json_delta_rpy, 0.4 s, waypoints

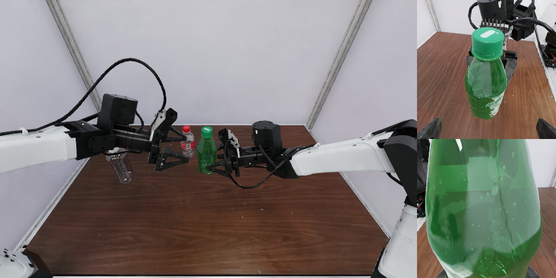R 297 3 175, 3 98 -20, 100 -3 -2, 54. L 283 77 242, 13 -92 -36, -99 -15 3, 93. Camera -80 7 575, 77 0 -63, 0 -100 0

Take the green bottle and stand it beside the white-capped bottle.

{"right": {"position": {"x": 0.4, "y": -0.5, "z": -0.2}, "rotation": {"roll": -0.4, "pitch": 0.5, "yaw": 0.0}, "grip": 0.51}, "left": {"position": {"x": 8.5, "y": -42.5, "z": -5.8}, "rotation": {"roll": -1.4, "pitch": -1.2, "yaw": 0.5}}}
